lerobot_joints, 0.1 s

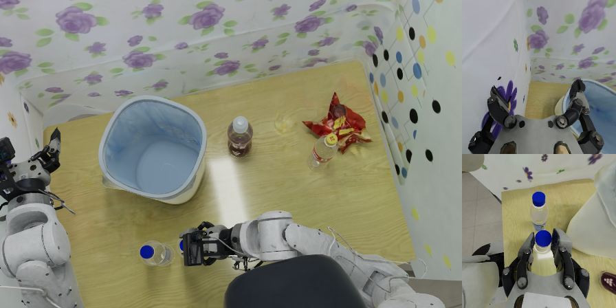R joints -70 -74 44 -124 -57 -21 63, 276 131 236, 18 85 -49, 98 -19 3, 34. L joints 58 -61 -99 -119 63 10 -71, 549 375 460, 96 7 -28, 8 -100 1, 120. Camera 197 38 1279, 25 -7 -97, -26 -96 0
{"right_j1.pos": -69.7, "right_j2.pos": -74.2, "right_j3.pos": 44.4, "right_j4.pos": -124.0, "right_j5.pos": -57.5, "right_j6.pos": -20.7, "right_j7.pos": 62.8, "right_grip.pos": 28, "left_j1.pos": 57.6, "left_j2.pos": -61.1, "left_j3.pos": -99.5, "left_j4.pos": -119.2, "left_j5.pos": 62.6, "left_j6.pos": 10.2, "left_j7.pos": -70.7, "left_grip.pos": 100}

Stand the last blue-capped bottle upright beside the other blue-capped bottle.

{"right_j1.pos": -69.6, "right_j2.pos": -74.4, "right_j3.pos": 43.9, "right_j4.pos": -123.0, "right_j5.pos": -57.6, "right_j6.pos": -21.7, "right_j7.pos": 62.1, "right_grip.pos": 13, "left_j1.pos": 57.6, "left_j2.pos": -61.1, "left_j3.pos": -99.5, "left_j4.pos": -119.2, "left_j5.pos": 62.6, "left_j6.pos": 10.2, "left_j7.pos": -70.7, "left_grip.pos": 100}
